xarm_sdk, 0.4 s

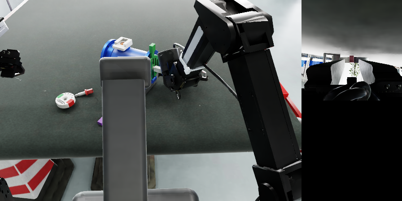R 527 -171 18, 79 -40 -47, 39 91 -11, 30. L 314 310 201, 62 -17 -77, 26 97 -1, 59. Camera -163 -18 507, 75 -2 -66, -3 -100 -1
right.set_servo_cartesian([526.9, -170.8, 17.6, -166.6, 60.8, 168.6])
right.set_gripper_position(301)
left.set_servo_cartesian([313.5, 310.5, 201.2, -179.5, 40.0, 165.5])
left.set_gripper_position(589)

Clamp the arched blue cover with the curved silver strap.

right.set_servo_cartesian([534.3, -173.6, 12.9, -166.4, 60.5, 168.8])
right.set_gripper_position(0)
left.set_servo_cartesian([313.5, 310.7, 201.2, -179.4, 40.0, 165.7])
left.set_gripper_position(594)
